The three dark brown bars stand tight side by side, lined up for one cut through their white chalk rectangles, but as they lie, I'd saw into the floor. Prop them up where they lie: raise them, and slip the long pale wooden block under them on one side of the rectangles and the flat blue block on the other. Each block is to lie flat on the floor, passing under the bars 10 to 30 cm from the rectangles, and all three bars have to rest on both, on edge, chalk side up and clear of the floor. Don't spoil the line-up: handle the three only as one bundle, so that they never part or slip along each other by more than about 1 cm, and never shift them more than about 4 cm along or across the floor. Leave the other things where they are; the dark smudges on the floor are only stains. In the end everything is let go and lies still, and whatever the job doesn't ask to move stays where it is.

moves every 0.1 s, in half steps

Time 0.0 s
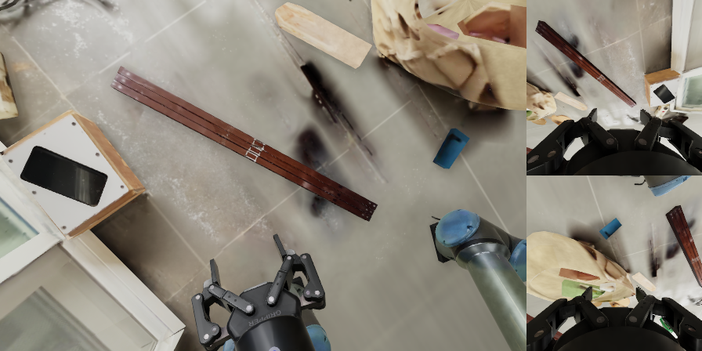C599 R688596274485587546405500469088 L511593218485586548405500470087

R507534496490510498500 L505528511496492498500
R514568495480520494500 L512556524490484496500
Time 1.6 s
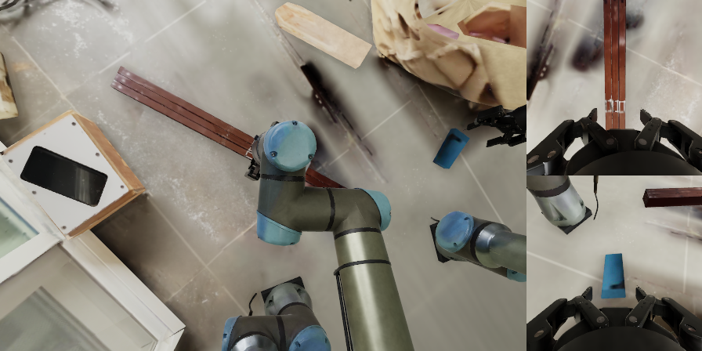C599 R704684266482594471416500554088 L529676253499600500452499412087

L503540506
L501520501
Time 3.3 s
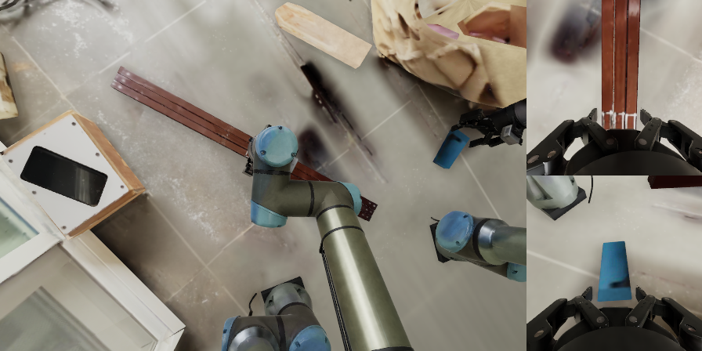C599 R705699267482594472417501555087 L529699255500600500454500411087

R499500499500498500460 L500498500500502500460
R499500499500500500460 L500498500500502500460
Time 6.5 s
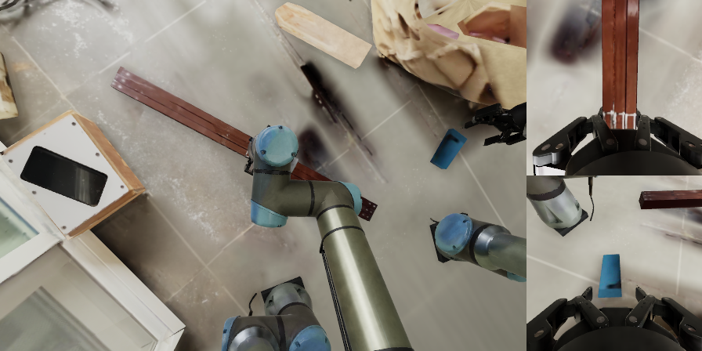C599 R701683267481594472416500554087 L529699255500600500453500412060

R509516497
hold
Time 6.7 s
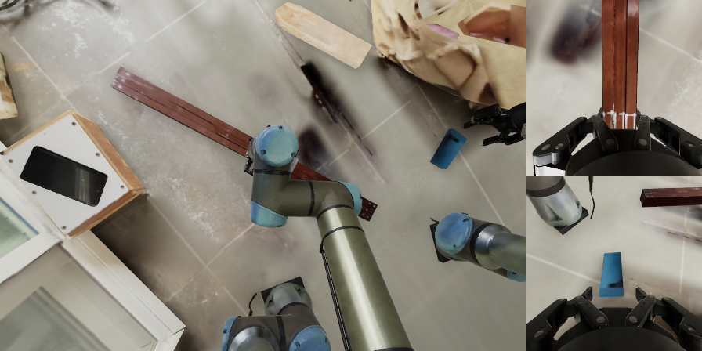C599 R701684267481594472416500554088 L529699255500600500453500412060

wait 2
R502524493499502499500
R503548486499504499500
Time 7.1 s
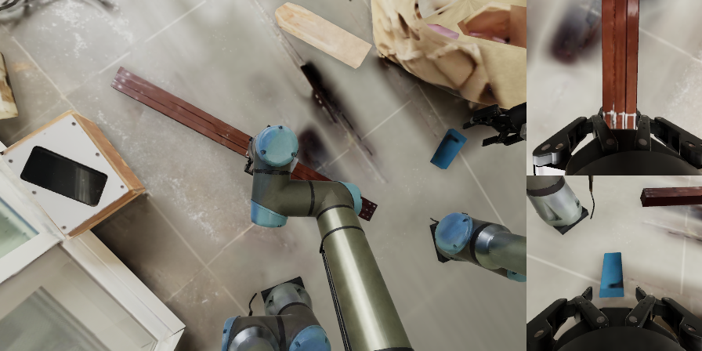C599 R701684267481594472416500554088 L529699255500600500453500412060

R505572487
R503576492
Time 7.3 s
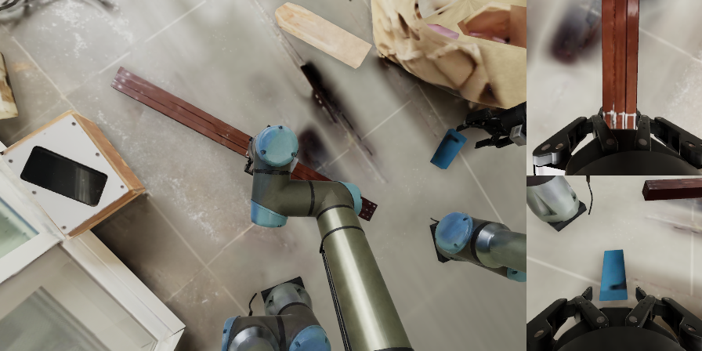C599 R702692265481594472417500556088 L529699255500600500453500412060

R500564497
R500548497
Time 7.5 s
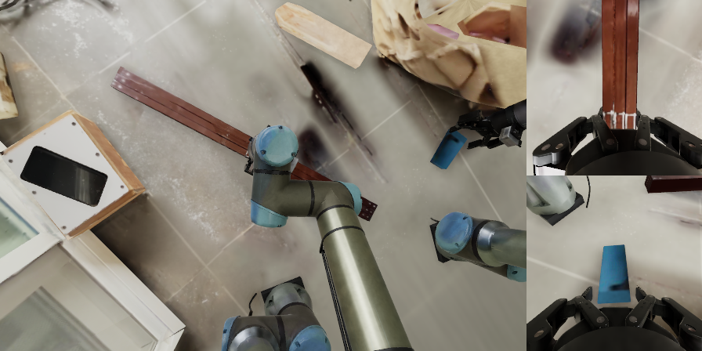C599 R702698265481594471417500556088 L529699255500600500453500412060

R500524497
R500510497
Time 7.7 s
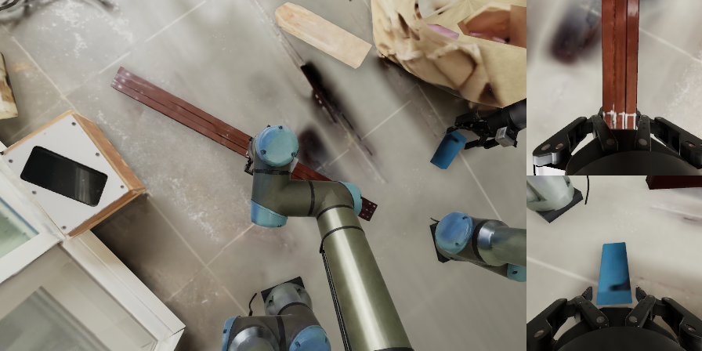C599 R702700265481594471417500556088 L529699255500600500453500412060

hold
hold
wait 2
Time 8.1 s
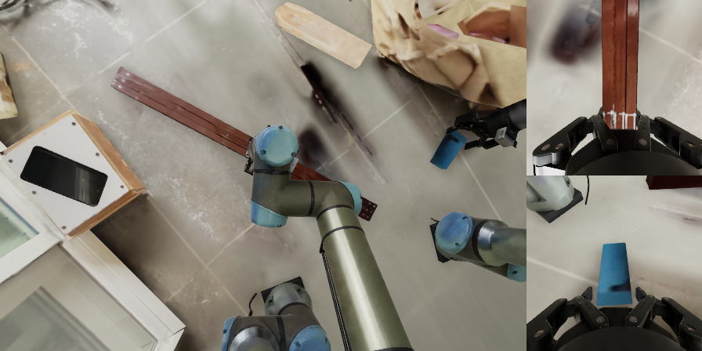C599 R702700265481594471417500556088 L529699255500600500453500412060

R500500500500502500460
R500500500500502500460
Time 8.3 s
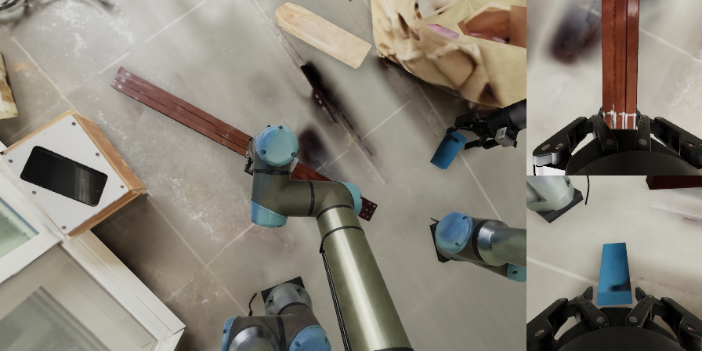C599 R702700265481594471417500556086 L529699255500600500453500412060

R500500500500502500460
R500500500500500500460
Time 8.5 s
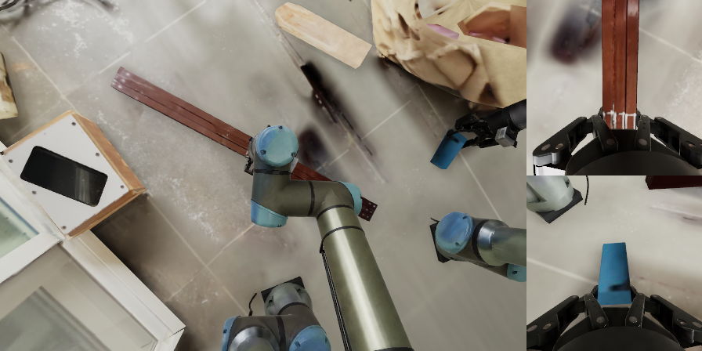C599 R702700265481594471417501556064 L529699255500600500453500412060

R500500500500500500460
R500500500500500500460
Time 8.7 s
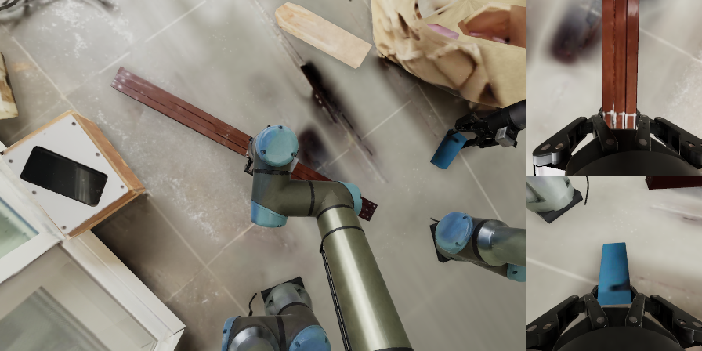C599 R702700265481594471417501556064 L529699255500600500453500412060

R487472501500500500460
R474442502
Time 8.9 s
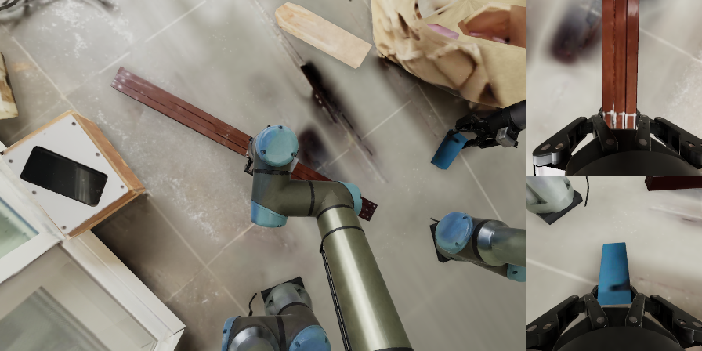C599 R701699265481594471417501556064 L529699255500600500453500412060

R418444506500496500490
R371470507
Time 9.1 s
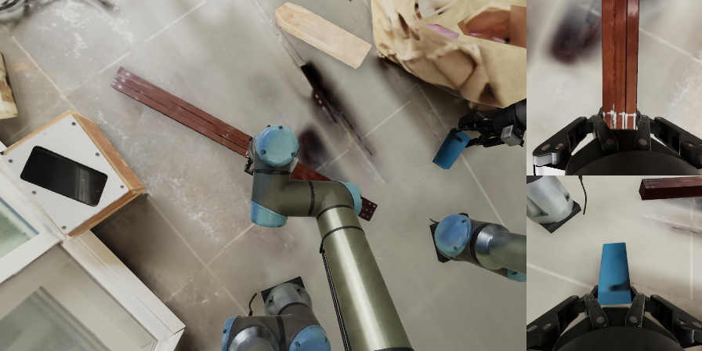C599 R693693265481594471417501556064 L529699255500600500453500412060

R334494506500494500490
R334498506
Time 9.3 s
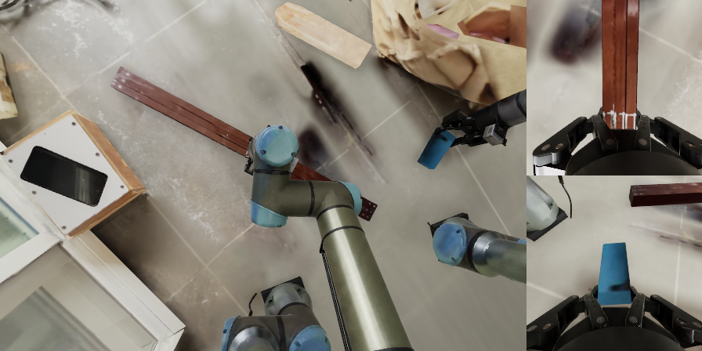C599 R679692266482594471416501555064 L529699255500600500453500412060

R334500506500494500490
R333500504
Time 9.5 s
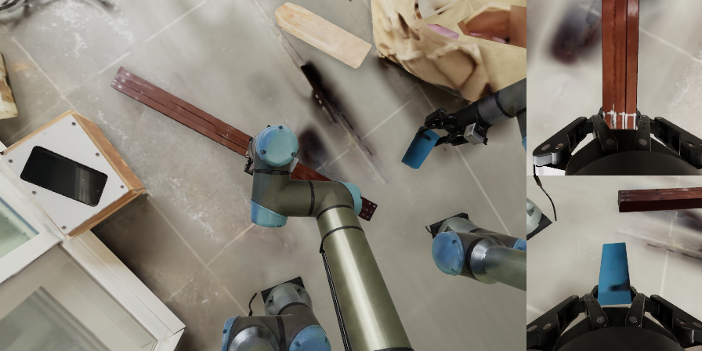C599 R664692266482594471416501554064 L529699255500600500453500412060

R332500506500494500490 L500482500
R332500506500494500490 L500466500
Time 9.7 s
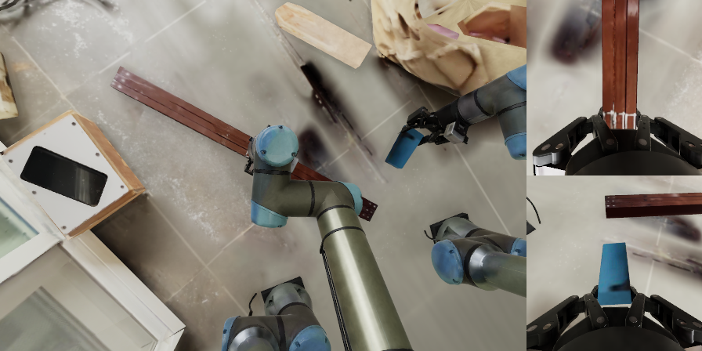C599 R649692267482594470415501552064 L529697255500600500453500412060

R332502506500492500490 L500452500
R333502504500494500490 L500454500
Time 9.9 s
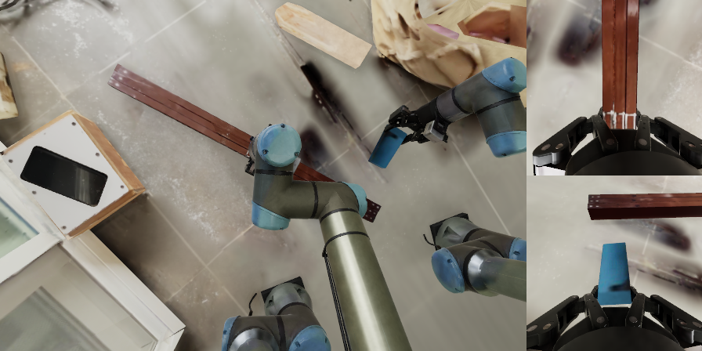C599 R634692267483594470414501551064 L529693255500600500453500412060

R333502504 L500454500
R333500504500496500490 L500456500
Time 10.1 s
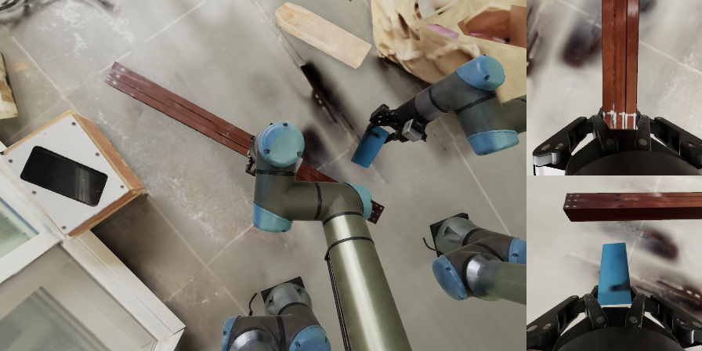C599 R619692268483594470413501550064 L529689255500600500453500412060

R336500504500494500490 L500472500
R339502502500494500490 L500488500
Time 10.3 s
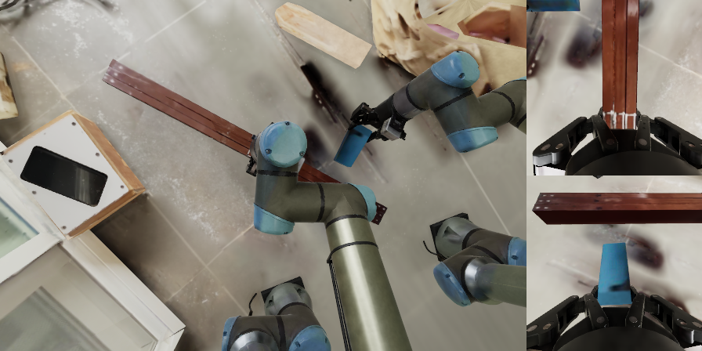C599 R608692268484594470413500549064 L529686255500600500453500412060

R384520500
R426538498
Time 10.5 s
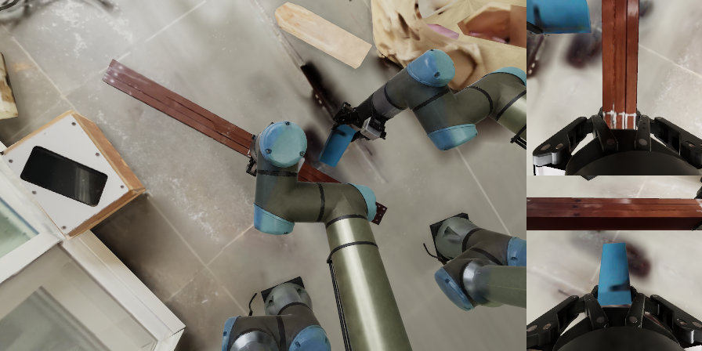C599 R595692269484594470412500548064 L529686255500600500453500412060

R473532498
R484514498
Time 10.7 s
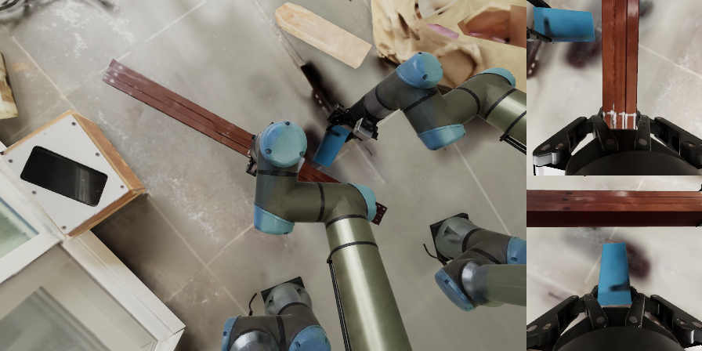C599 R592697269484594470412501548064 L529686255500600500453500412060

R496500498
R496500498
R497502497
R496500498
R496500498
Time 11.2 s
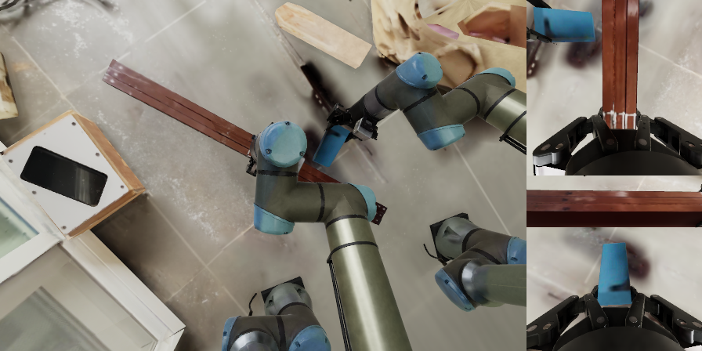C599 R592696269484594470412500548064 L529686255500600500453500412060

hold
hold
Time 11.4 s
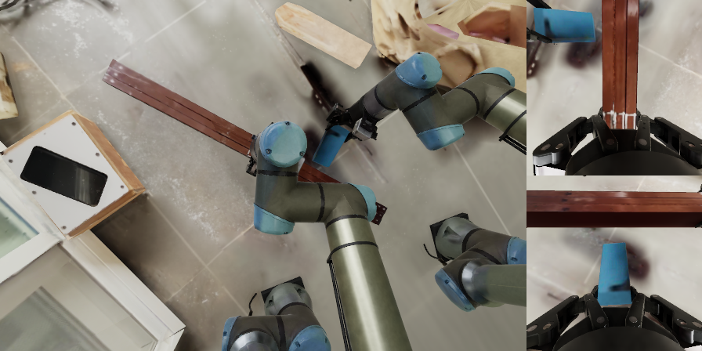C599 R592696268484594470412501547064 L529686255500600500453500412060

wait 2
R487502471500498500490
R472504444
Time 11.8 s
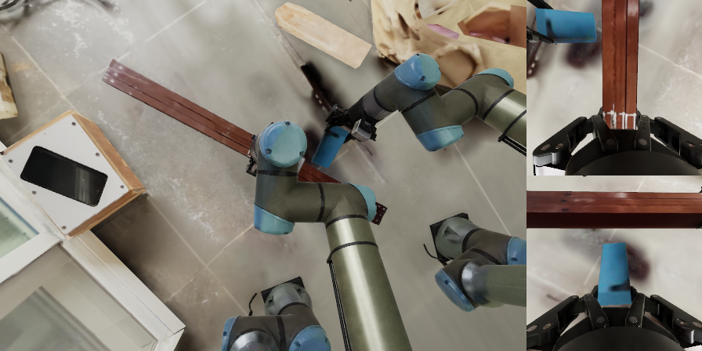C599 R591697268484594470412501547064 L529686255500600500453500412060

R458504413
R454500408501498501490
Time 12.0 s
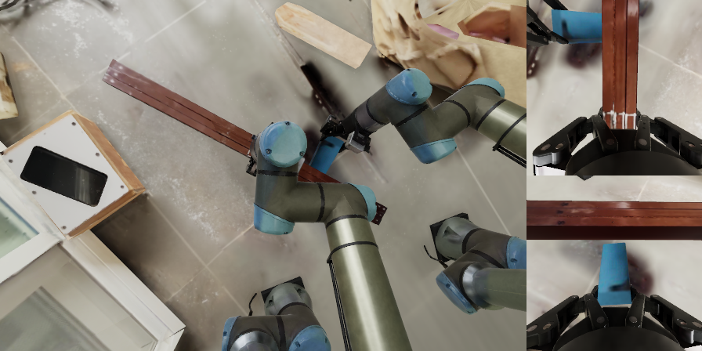C599 R587697258485594469412501547064 L529686255500600500453500412060

R454502408
R457502414
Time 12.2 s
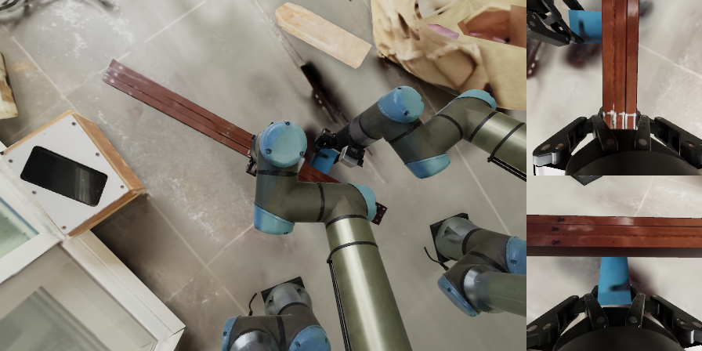C599 R583698250484594469411500546064 L529686255500600500453500412060

R469506438
R480506458
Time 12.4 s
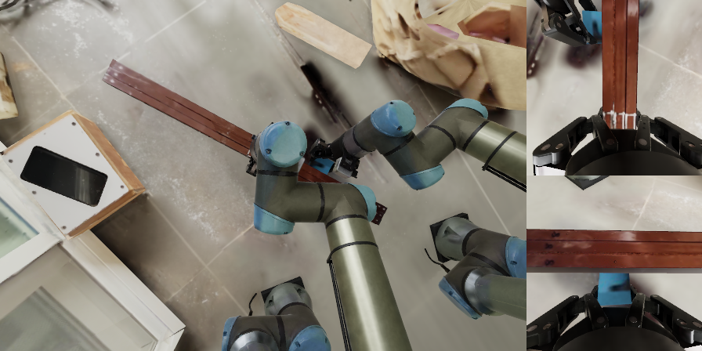C599 R580698245484594469411500546064 L529686255500600500453500412060

R492504486
R499504493
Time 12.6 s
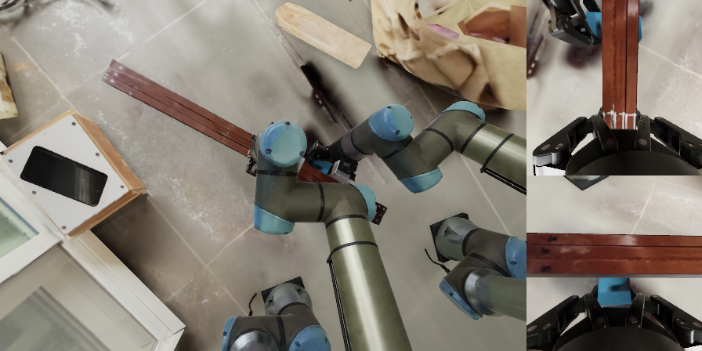C599 R579699243484594470411500546064 L529686255500600500453500412060

hold
hold
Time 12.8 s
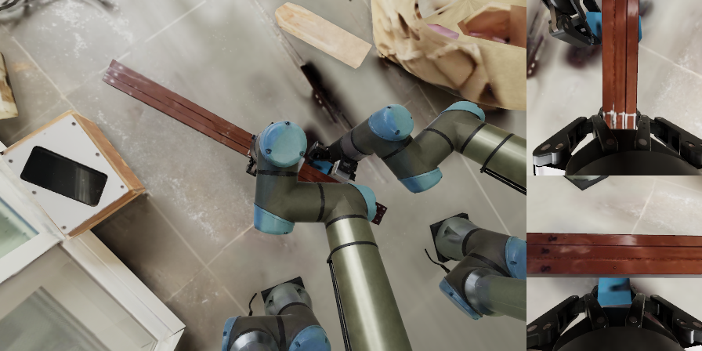C599 R579699243484594470411500546064 L529686255500600500453500412060

R500500500500500500524
R500500500500500500524
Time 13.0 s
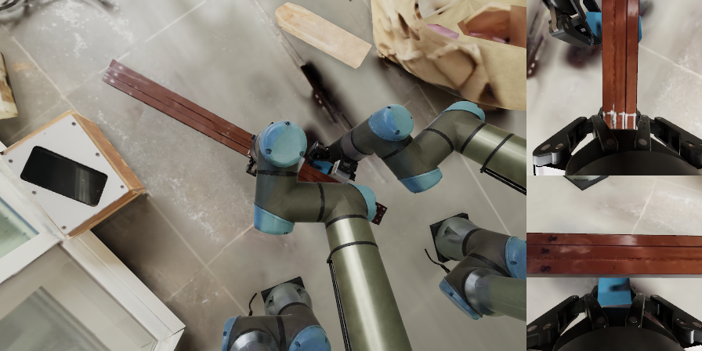C599 R579699243484594470411500546064 L529686255500600500453500412060

R500500500500500500524
R500500500500500500517
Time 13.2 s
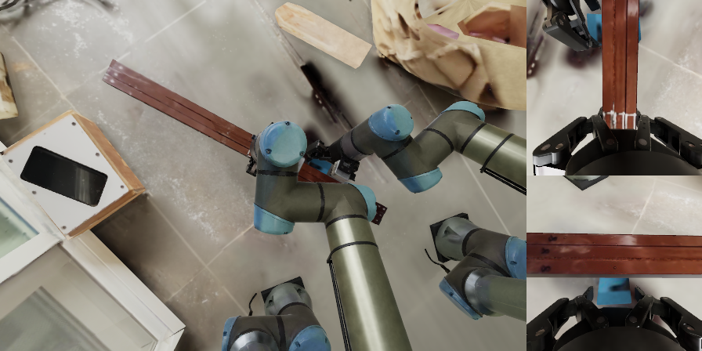C599 R579699243484594470411500546086 L529686255500600500453500412060

R507470510
R511440520
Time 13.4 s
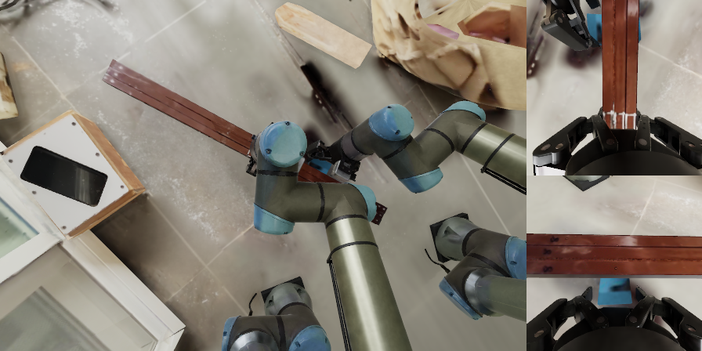C599 R579698243485594469411500546087 L529686255500600500453500412060

R513400546500508500500
R510386562500518500500
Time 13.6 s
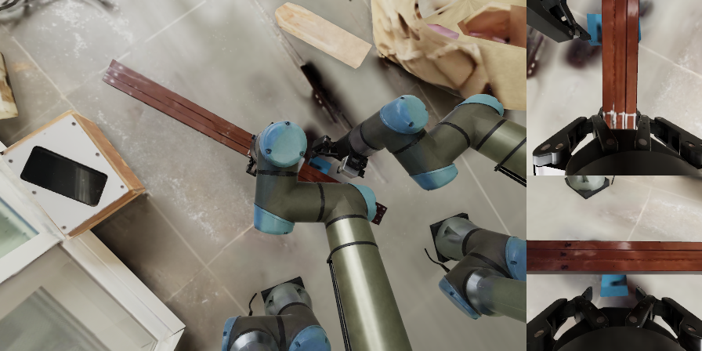C599 R581688247484594469412501548087 L529686255500600500453500412060

R507420609500544500500
R506464640501562501500
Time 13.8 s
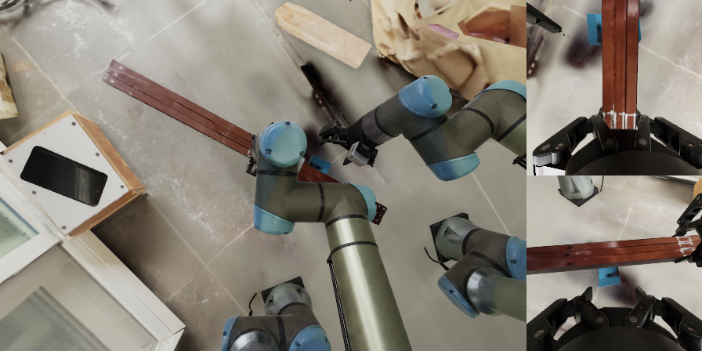C599 R581681253482594471416501554087 L529686255500600500453500412060

R507498667501574499500
R509498666501574499500
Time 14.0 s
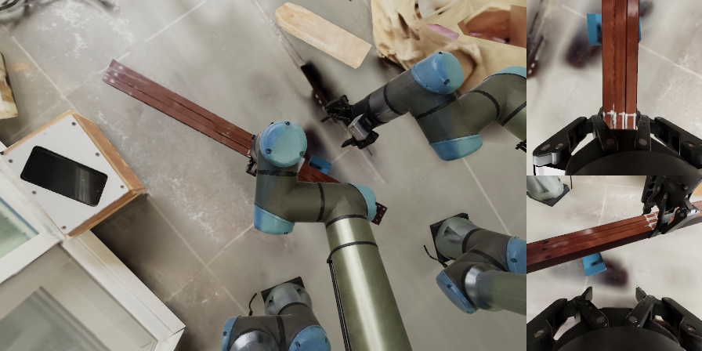C599 R582681267475594476431500572087 L529686255500600500453500412060

R507498667500574500500
R510500667500574500500
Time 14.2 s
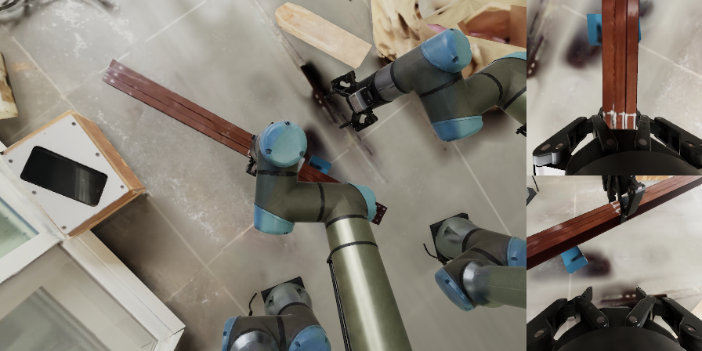C599 R582681286470594484455500589087 L529686255500600500453500412060

R508500669500574500500
R510498667500574500500
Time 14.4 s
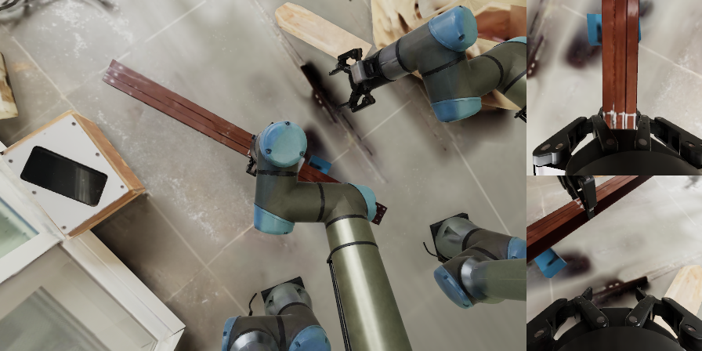C599 R583681297468594489471501596087 L529686255500600500453500412060

R510500667500574500500
R510498667500574500500
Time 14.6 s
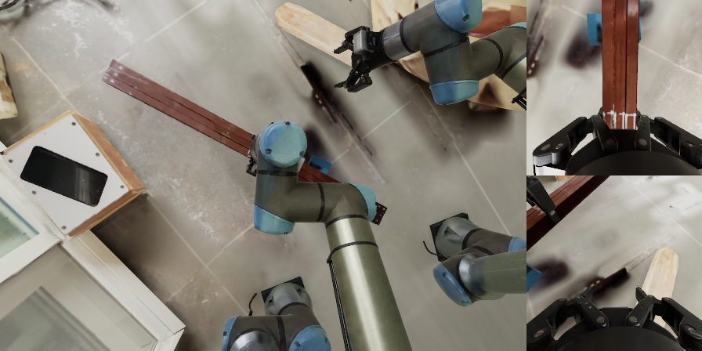C599 R583681315466594499499501600087 L529686255500600500453500412060

R511500663500572500500
R513500659500570500500
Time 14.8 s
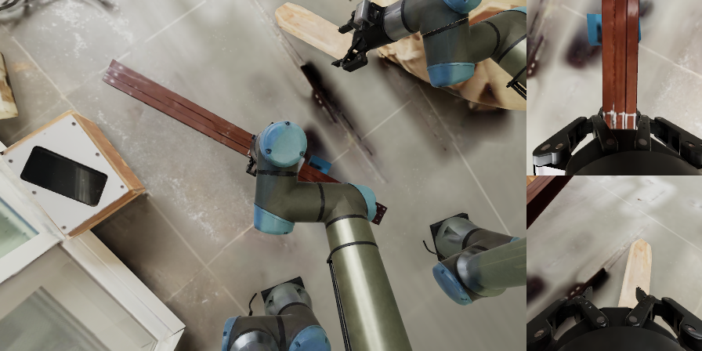C599 R584681329467594507521501598087 L529686255500600500453500412060

R511520613500548500500
R507540571501530499500
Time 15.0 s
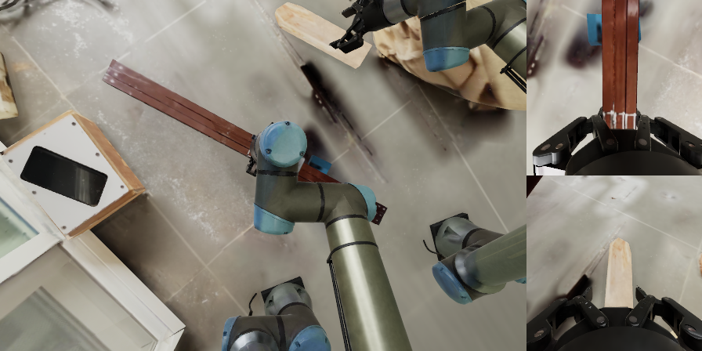C599 R584682339468594511535501594087 L529686255500600500453500412060

R506534524501510499500
R504514513
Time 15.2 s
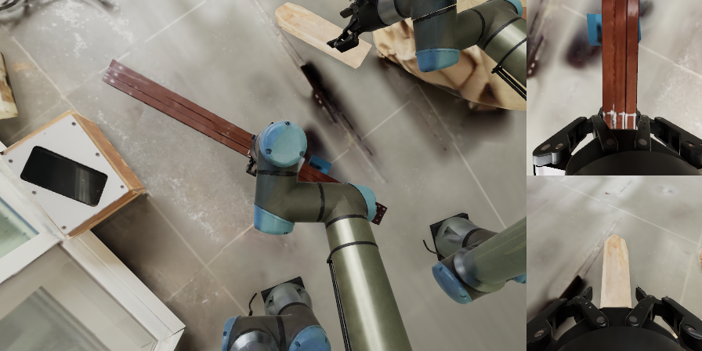C599 R585686341469594513539500592087 L529686255500600500453500412060

R501498504
R501496504
R501496504
R503498503
R503498503
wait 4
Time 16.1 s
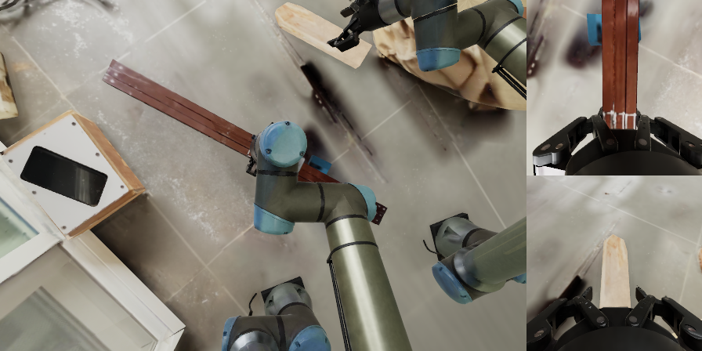C599 R585686342469594513539500592087 L529686255500600500453500412060

hold
R503522503
R506544506499502501500
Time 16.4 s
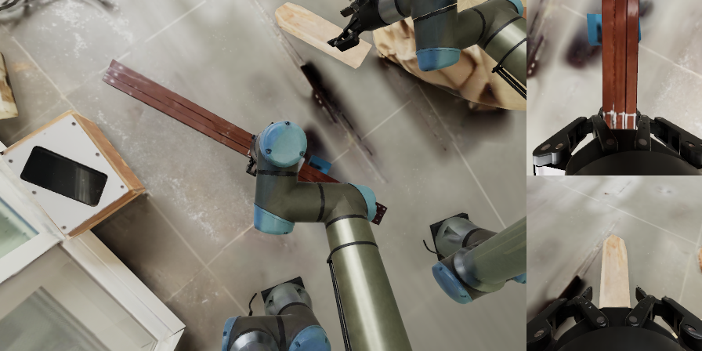C599 R585687342469594513539500592087 L529686255500600500453500412060

R506566506
R503572500
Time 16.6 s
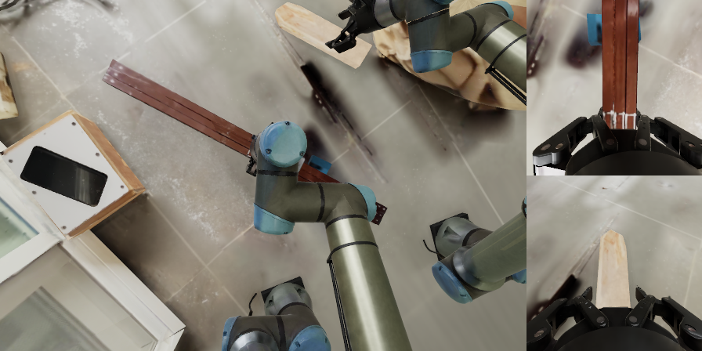C599 R586693343469594513540500592087 L529686255500600500453500412060

R501562499
R500550497
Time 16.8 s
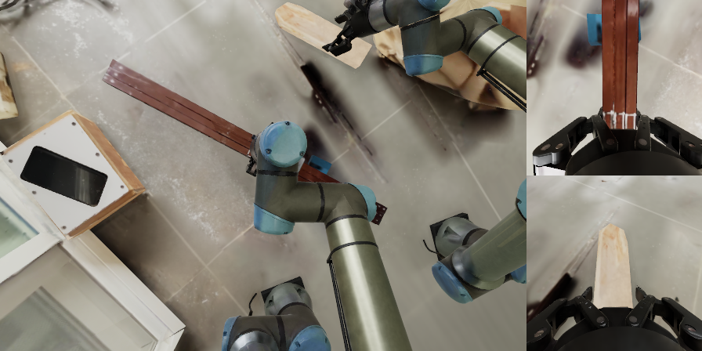C599 R586697343469594513540500592087 L529686255500600500453500412060

R500526497
R500514497
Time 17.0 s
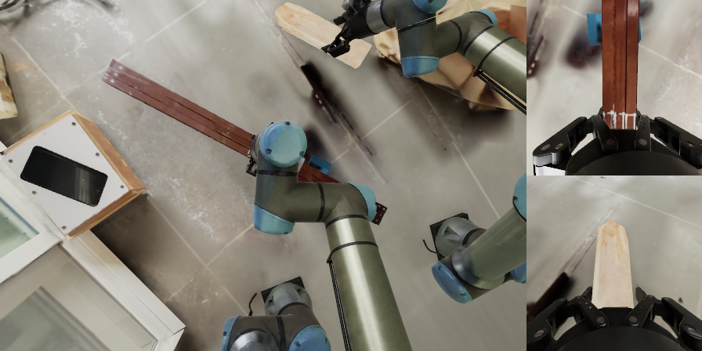C599 R586700343469594513540500592087 L529686255500600500453500412060

R500506497
R500506497
R500506497
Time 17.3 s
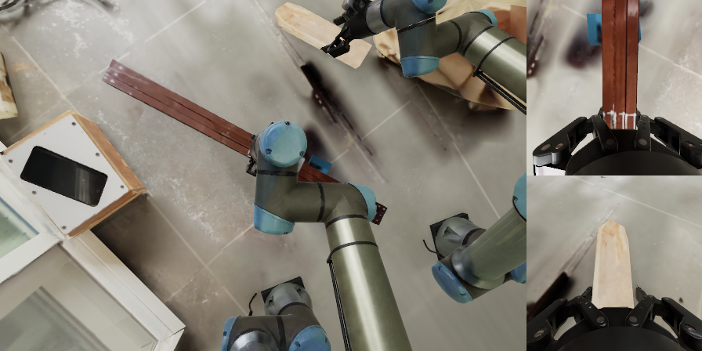C599 R586700343469594513540501592087 L529686255500600500453500412060

R500504497
hold
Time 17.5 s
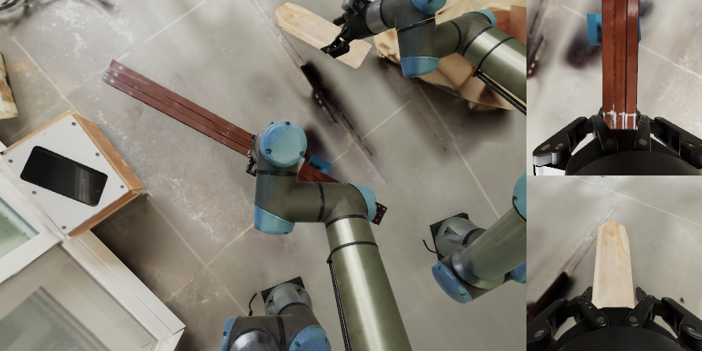C599 R586700343469594513540501592087 L529686255500600500453500412060

hold
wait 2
R500500500500500500460
